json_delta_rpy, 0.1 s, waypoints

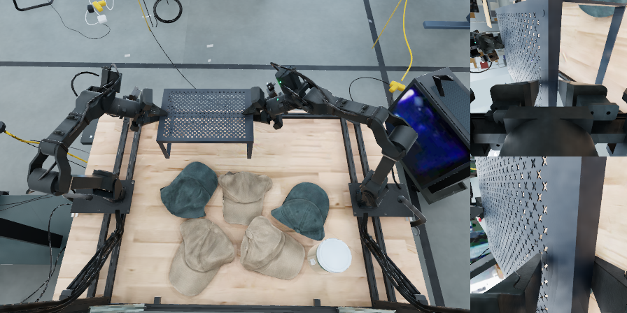R 234 -23 211, -2 85 -52, -2 -52 -85, 32. L 228 270 213, 13 -85 -52, -4 52 -85, 28. Camera -294 14 1016, 42 1 -91, 2 -100 0

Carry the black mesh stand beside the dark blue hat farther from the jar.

{"right": {"position": {"x": -3.5, "y": 34.6, "z": -4.3}, "rotation": {"roll": 0.3, "pitch": 0.0, "yaw": -0.1}, "grip": 0.00}, "left": {"position": {"x": -3.8, "y": 34.6, "z": -1.9}, "rotation": {"roll": 0.0, "pitch": 0.0, "yaw": -0.5}, "grip": 0.00}}
